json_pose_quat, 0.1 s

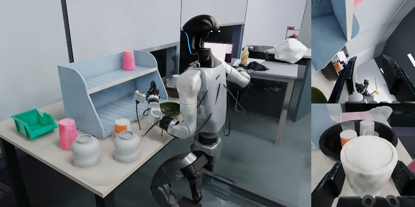R 113 -460 137, 95 -2 -31, -2 -100 -1, 63. L 256 2 182, 52 -73 45, -44 23 87, 36. Camera -343 922 528, 49 -78 -37, -85 -53 0
{"right": {"position": [0.113, -0.460, 0.137], "rotation": [0.002, 0.809, -0.013, 0.587], "gripper": 0.063}, "left": {"position": [0.256, 0.002, 0.182], "rotation": [0.779, 0.512, 0.103, 0.347], "gripper": 0.036}}

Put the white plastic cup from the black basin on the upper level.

{"right": {"position": [0.112, -0.460, 0.139], "rotation": [0.003, 0.807, -0.013, 0.590], "gripper": 0.048}}
